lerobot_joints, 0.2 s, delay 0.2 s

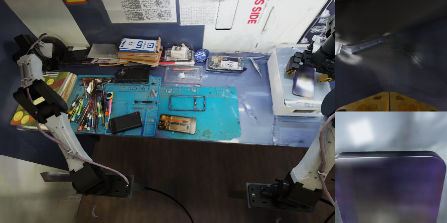R joints -16 134 125 -83 0 1, 433 -432 98, -2 1 -100, -28 -96 0, 94. L joints 35 162 152 -47 0 27, 534 686 23, 45 31 -84, 20 -95 -24, 0. Camera -4 3 739, 39 11 -91, 7 -99 -9
{"right_j1.pos": -15.8, "right_j2.pos": 134.1, "right_j3.pos": 125.4, "right_j4.pos": -82.8, "right_j5.pos": 0.2, "right_j6.pos": 0.7, "right_grip.pos": 100, "left_j1.pos": 35.3, "left_j2.pos": 161.7, "left_j3.pos": 151.7, "left_j4.pos": -47.3, "left_j5.pos": 0.4, "left_j6.pos": 27.0, "left_grip.pos": 0}

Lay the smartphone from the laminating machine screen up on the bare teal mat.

{"right_j1.pos": -15.8, "right_j2.pos": 134.1, "right_j3.pos": 125.5, "right_j4.pos": -82.8, "right_j5.pos": 0.2, "right_j6.pos": 0.7, "right_grip.pos": 63, "left_j1.pos": 36.1, "left_j2.pos": 159.1, "left_j3.pos": 145.7, "left_j4.pos": -46.0, "left_j5.pos": 0.2, "left_j6.pos": 26.8, "left_grip.pos": 0}
